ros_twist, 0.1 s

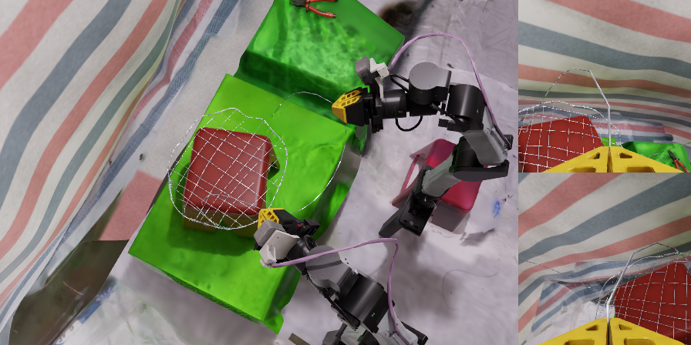R 304 -105 568, 85 48 -23, 31 -80 -52, 0. L 320 159 575, 93 -31 -21, -16 -85 51, 0. Camera 212 365 1583, 15 -26 -95, -86 -50 0

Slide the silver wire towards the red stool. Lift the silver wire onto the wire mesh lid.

right_twist: {linear: {x: 0.000, y: 0.000, z: 0.000}, angular: {x: 0.00, y: 0.00, z: 0.00}}
right_gripper: {position: 0.000}
left_twist: {linear: {x: 0.000, y: 0.000, z: 0.000}, angular: {x: 0.00, y: 0.00, z: 0.00}}
left_gripper: {position: 0.000}
